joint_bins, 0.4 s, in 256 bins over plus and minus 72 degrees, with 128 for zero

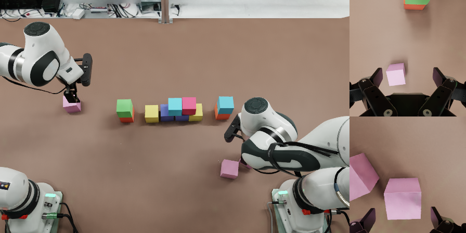R joints 22 -22 32 -172 14 137 -15, 162 -351 78, -14 -22 -97, 82 -58 1, 88. L joints -9 -16 -16 -147 -6 132 68, 391 353 198, 0 -1 -100, -100 -3 0, 88. Camera -147 -18 1094, 43 -2 -90, -2 -100 1

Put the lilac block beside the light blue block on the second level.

124 138 131 128 122 139 132 140 141 130 142 126 133 131 143 255
